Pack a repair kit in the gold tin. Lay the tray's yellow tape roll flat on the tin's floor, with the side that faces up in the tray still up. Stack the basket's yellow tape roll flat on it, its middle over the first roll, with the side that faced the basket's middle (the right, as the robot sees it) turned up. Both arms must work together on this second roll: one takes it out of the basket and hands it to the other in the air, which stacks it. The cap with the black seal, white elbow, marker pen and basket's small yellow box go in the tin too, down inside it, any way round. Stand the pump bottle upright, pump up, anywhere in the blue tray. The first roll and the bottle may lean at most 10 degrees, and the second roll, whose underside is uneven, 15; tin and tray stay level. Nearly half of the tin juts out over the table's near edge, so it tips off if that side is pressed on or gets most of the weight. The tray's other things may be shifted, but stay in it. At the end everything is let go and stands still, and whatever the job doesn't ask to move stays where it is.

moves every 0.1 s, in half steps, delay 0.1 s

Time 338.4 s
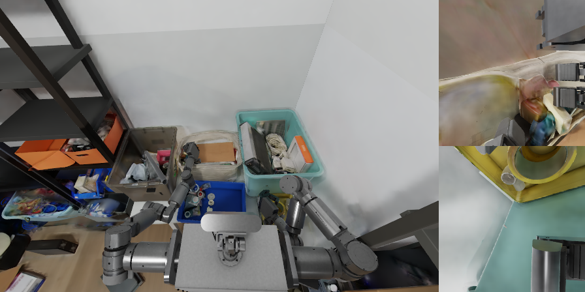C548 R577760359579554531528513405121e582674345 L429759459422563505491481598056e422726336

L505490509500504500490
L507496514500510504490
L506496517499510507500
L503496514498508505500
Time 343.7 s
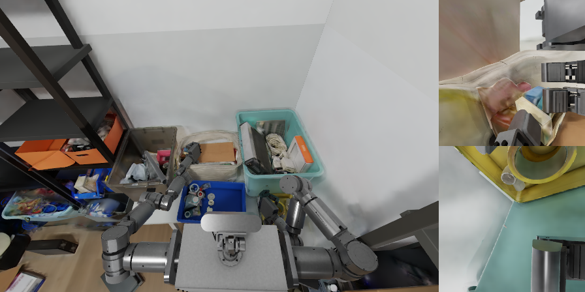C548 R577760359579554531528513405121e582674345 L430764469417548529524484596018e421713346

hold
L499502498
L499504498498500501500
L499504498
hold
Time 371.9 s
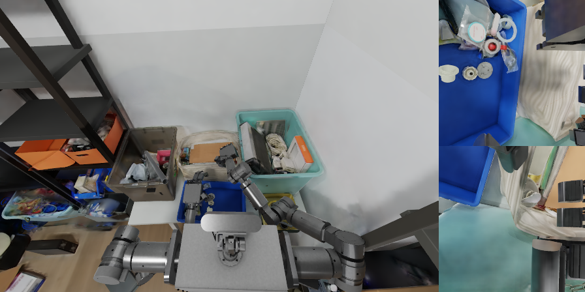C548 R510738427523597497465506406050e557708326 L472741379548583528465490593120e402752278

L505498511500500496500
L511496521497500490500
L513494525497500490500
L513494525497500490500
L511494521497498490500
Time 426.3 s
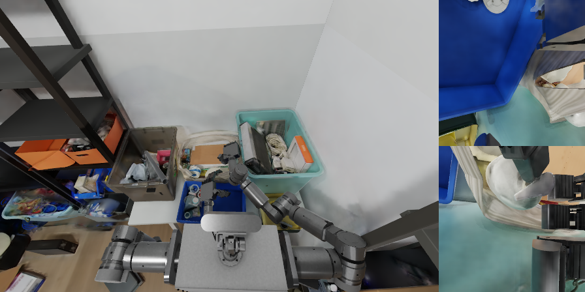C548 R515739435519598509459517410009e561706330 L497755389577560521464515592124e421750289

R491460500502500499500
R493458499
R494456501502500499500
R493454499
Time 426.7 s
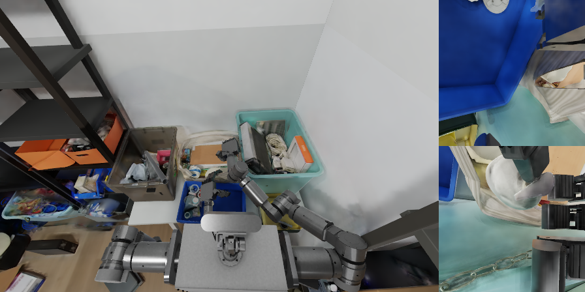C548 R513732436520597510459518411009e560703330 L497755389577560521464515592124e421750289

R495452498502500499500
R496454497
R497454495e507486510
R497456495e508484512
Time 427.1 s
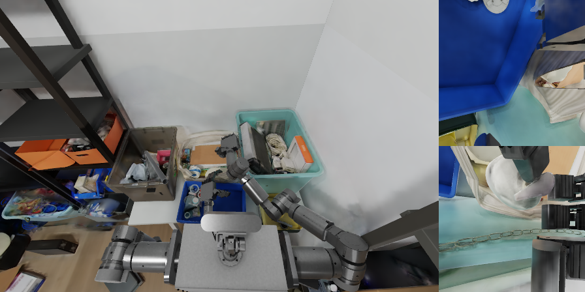C548 R512721435521597511459519411009e559700331 L497755389577560521464515592124e421750289

R498456496
R499476498
R500494500
hold
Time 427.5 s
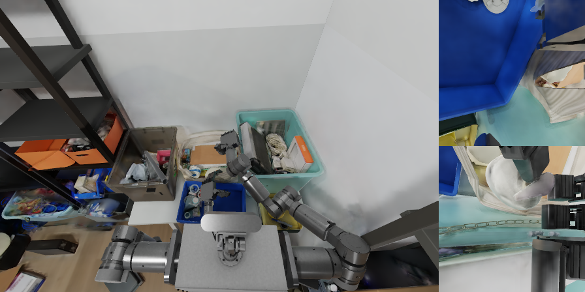C548 R512713434521597512459519411009e559697332 L497755389577560521464515592124e421750289

hold
hold
L496500511
L493498522
L492498520
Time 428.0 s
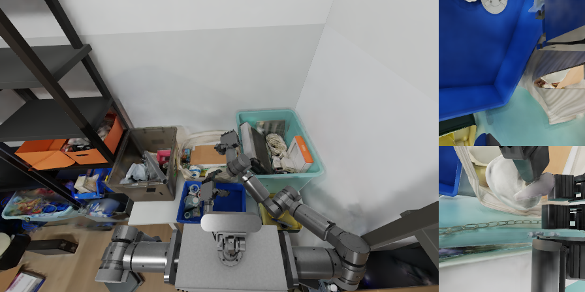C548 R512714434521597512459519411009e559697332 L497754390577560521464515592124e421750290

L492498520
L492496524
L494496519
L495496521
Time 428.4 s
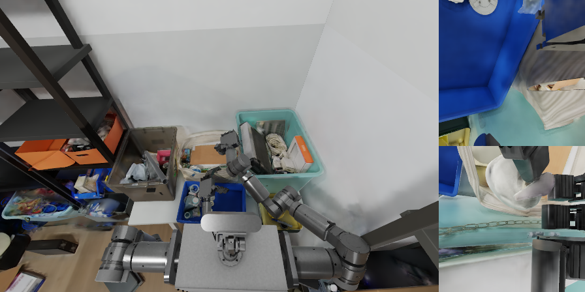C548 R512714434521597512459519411009e559697332 L495754394577560520464515592124e421749292

L495496525
L494494528
L494496519
L496494518
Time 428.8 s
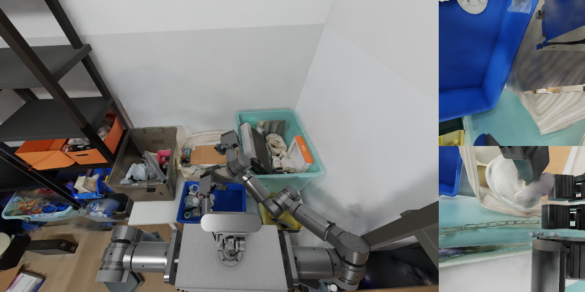C548 R512714434521597512459519411009e559697332 L494753399577560520465515592123e421749296

L496490522
L495488525
L497486524
L490456516
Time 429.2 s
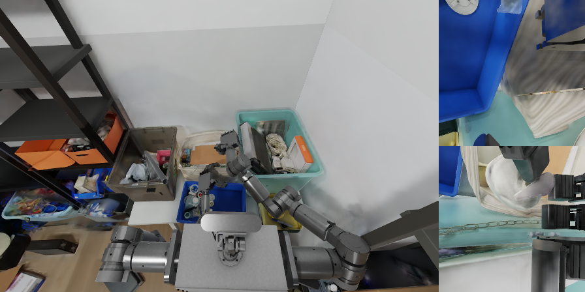C548 R512714434521597512459519411009e559697332 L493752403577561520464515592123e421748298

L484428508
L486428503
L487440500
L493468499
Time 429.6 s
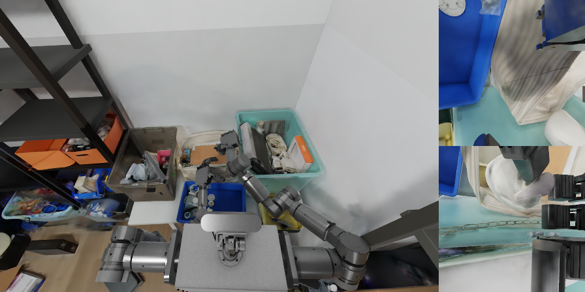C548 R512714434521597512459519411009e559697332 L490739405576561520464514592123e423748297

L500492500
hold
hold
hold
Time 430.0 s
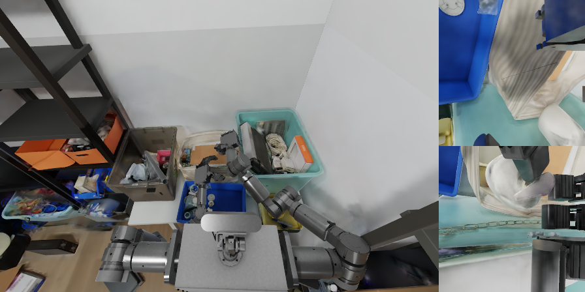C548 R512714434521597512459519411009e559697332 L489736405577561520464515592123e424748296

hold
R497500490 L491500491
R497498481503498501500 L483498484
R497500477 L481500480
R499502476 L480500479
R497500481 L484500481
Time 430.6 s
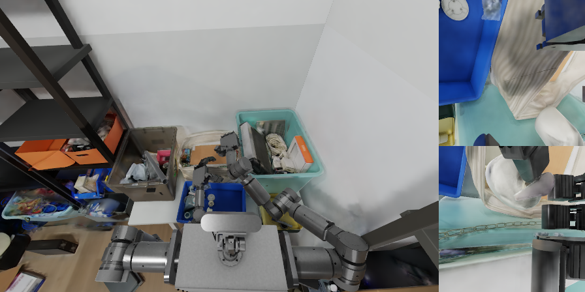C548 R511713431520597513460520411009e560701331 L486735402577560520464515592123e422749294

R497500481 L485500483
R498500479501500502500e513512503 L481500480
R497500477e515514503 L480500479
R500500478 L481498480
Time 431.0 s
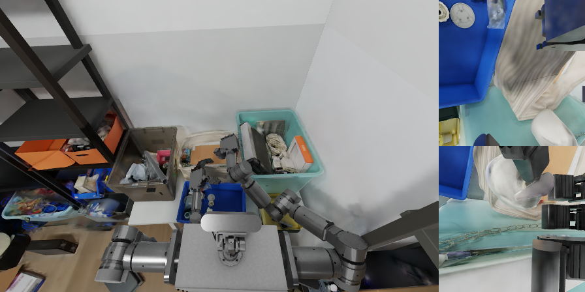C548 R511713426519597513460520411009e562705331 L483735398577560520464515592123e419751290

R498500479501498502500 L481500480
R497500477 L480500479
R498500483 L485500483
R498500483 L486500485
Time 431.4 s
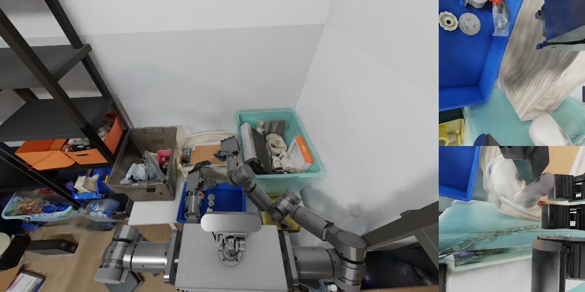C548 R511713422518597514460520411009e563707330 L479735394577560520464515592123e415751286

R498500479503500501500 L484500481
R497500477 L480500479
R498500479e511506504 L480500479
R498498479501498502500e512504505 L480500479
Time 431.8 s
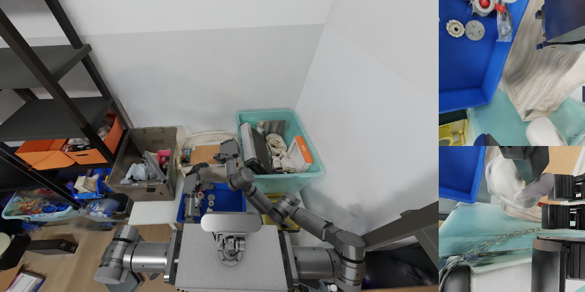C548 R510713417518597514460520411009e563710329 L475734390577560520464515592123e412752282

R498498479 L481498480
R498500483 L486500485
R498502483 L485500483
R498502479 L481498480
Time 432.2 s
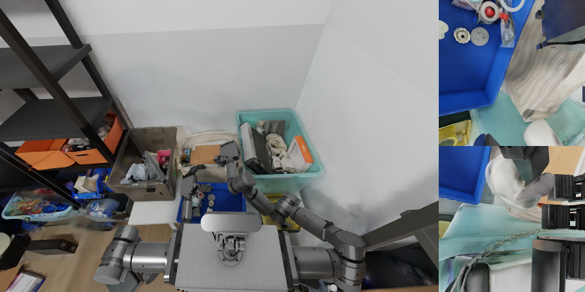C548 R510713413517597515461521410009e565712329 L471734386577560520464515592123e408752279

R497502477503500501500 L481500480
R498502479 L481500480
R498502479 L480500479
R497502477501498502500 L480500479
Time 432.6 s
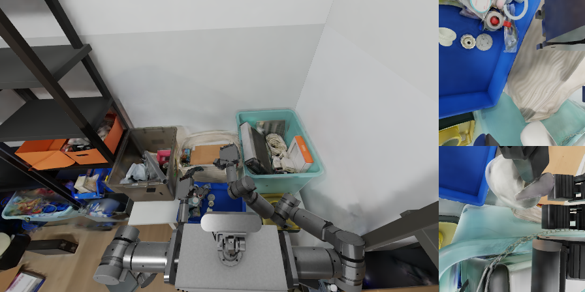C548 R509713409517597516461521411009e565714328 L467734382577560520464515592123e404752275

R498502483e508504503 L485500483
R498508483 L486500485
R499512480 L483500484
R497516477501498502500 L482500482
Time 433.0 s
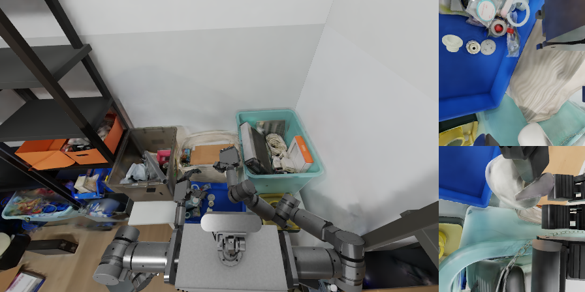C548 R509714405516597517461522410009e566715327 L464733379577561520464515592123e400752273

R497516477 L484498481
R497518477 L485500483
R499512485 L487500488
R499514489 L495500494
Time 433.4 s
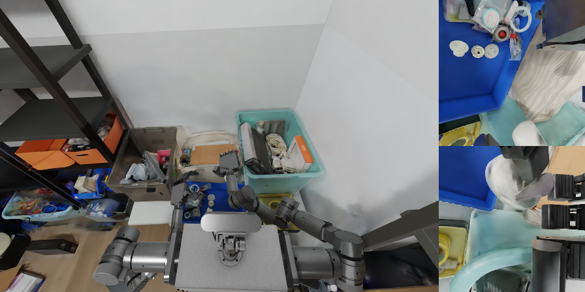C548 R508717400515597517462522410009e567718325 L461733375577561520464515592123e396751270

R499522489
R498526487500498500500
R498526487
R498526487
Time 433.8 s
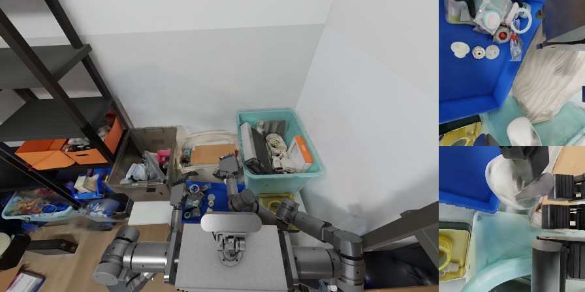C548 R508722397515597517463522410009e568721324 L460733374577561520464515592123e395751269

R500520491
R500520491502498499500
R500524491
R500528491
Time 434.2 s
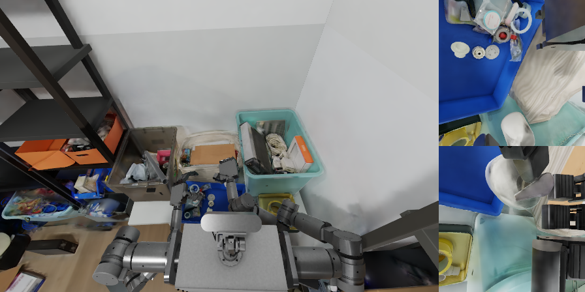C548 R508726395515597518463522410009e570724323 L460733374577561520464515592123e395751269

R497526490
R497526490500498500500
R499520494
R501522493
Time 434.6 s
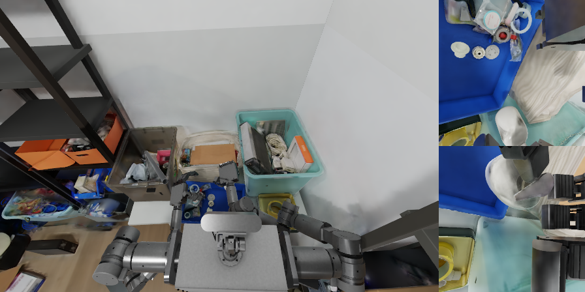C548 R507732393514597518464522409009e571727321 L460733374577561520464515592123e395751269

R500526491
R499528489
R497526490500498500500
R498526492
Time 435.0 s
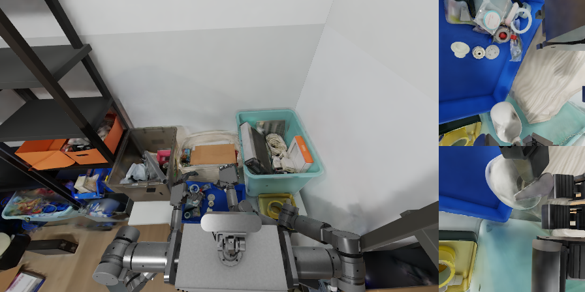C548 R507737391514597518464522409009e572729319 L460733374577561520464515592123e395751269

R499520494
R499520494
R501524493
R501528493
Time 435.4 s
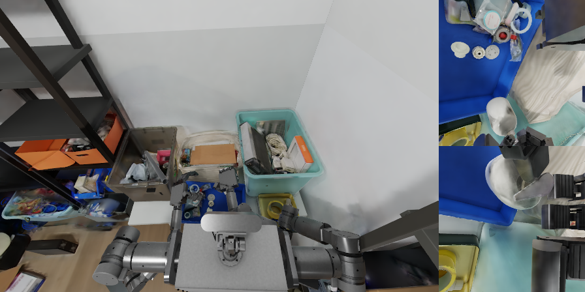C548 R507742390514597518465522409009e573730318 L460733374577561520464515592123e395751269

R499528494500498500500
R499526494
R500516496
R500514496
